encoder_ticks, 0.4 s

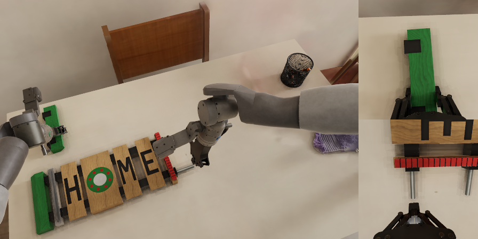R joints 89 39 -113 -91 35 39 48, 415 -133 45, 0 17 -98, 100 3 0, 0. L joints -72 26 90 -44 -109 39 27, 665 257 21, 50 2 -87, 4 -100 0, 40. Camera 121 20 811, 50 -18 -85, -33 -94 0
3064,2486,761,1009,2448,2497,2592,0,1228,2345,3068,1547,812,2491,2354,40

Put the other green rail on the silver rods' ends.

3085,2489,786,1048,2497,2494,2653,51,1202,2409,3055,1429,798,2499,2406,0
